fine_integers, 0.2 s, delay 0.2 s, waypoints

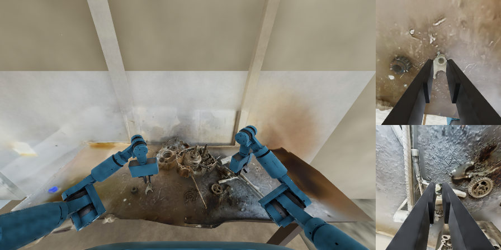R 525 -292 97, 0 0 -100, -57 82 0, 9. L 503 242 59, 0 0 -100, 18 -98 0, 18. Base. Camera 53 2 697, 87 0 -49, 0 -100 0
52550,-29163,9725,-9397,29964,-17,881,50347,24221,5877,31247,2768,-12,1795,0,0,0

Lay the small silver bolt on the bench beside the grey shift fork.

51750,-29165,10325,-10446,29591,51,152,50340,24120,5818,31314,2805,-36,1700,-8,13,5
